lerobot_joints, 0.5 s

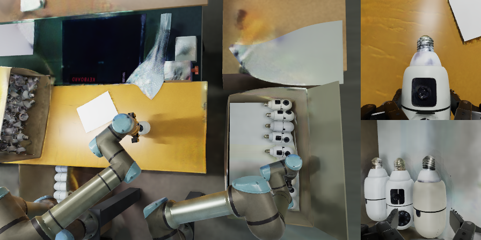R joints 20 -17 87 -156 -116 20, 237 -824 -322, -42 -9 -90, 91 2 -42, 79. L joints 44 -64 98 -114 -84 34, 509 -36 55, -4 21 -98, 98 18 0, 69. Camera 487 -483 1192, 6 19 -98, 2 -98 -19
{"right_j1.pos": 20.3, "right_j2.pos": -16.7, "right_j3.pos": 86.6, "right_j4.pos": -156.0, "right_j5.pos": -115.8, "right_j6.pos": 20.2, "right_grip.pos": 90, "left_j1.pos": 44.2, "left_j2.pos": -64.3, "left_j3.pos": 98.0, "left_j4.pos": -114.0, "left_j5.pos": -83.7, "left_j6.pos": 34.2, "left_grip.pos": 78}

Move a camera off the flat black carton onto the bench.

{"right_j1.pos": 20.3, "right_j2.pos": -16.7, "right_j3.pos": 86.6, "right_j4.pos": -156.0, "right_j5.pos": -115.8, "right_j6.pos": 20.2, "right_grip.pos": 90, "left_j1.pos": 44.2, "left_j2.pos": -63.6, "left_j3.pos": 98.5, "left_j4.pos": -114.9, "left_j5.pos": -83.7, "left_j6.pos": 34.2, "left_grip.pos": 32}
